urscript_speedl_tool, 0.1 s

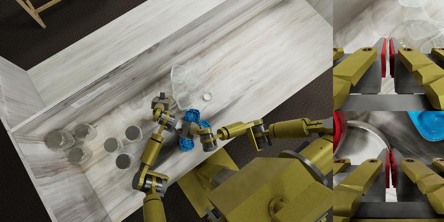R 81 1234 143, -28 95 11, -37 0 -93, 2. L -21 1136 335, 7 87 49, 99 -1 -12, 3. Camera 1257, 0 98 22, 100 0 0

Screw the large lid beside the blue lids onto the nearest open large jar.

speedl(in_tool([-0.070, 0.061, -0.004, -0.28, -0.27, 0.09]), a=5) # right
rq_move(255) # right
speedl(in_tool([0.000, 0.000, 0.000, 0.00, 0.00, 0.00]), a=5) # left
rq_move(255) # left
